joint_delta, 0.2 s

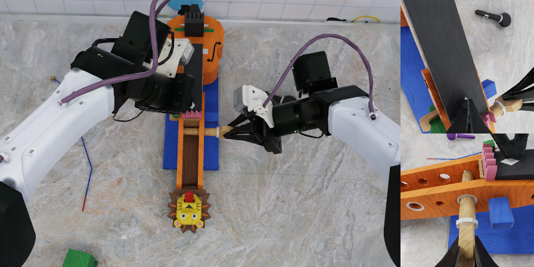R joints 14 116 81 -31 -58 -62, 389 -63 111, 1 86 -50, 100 -2 -1, 11. L joints -28 117 103 -45 20 -18, 431 19 152, 29 -52 -80, -33 -84 43, 0. Camera 1 8 841, 47 -2 -88, 1 -100 2

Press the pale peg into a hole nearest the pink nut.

R537502507535453502489 L495515485476501501500
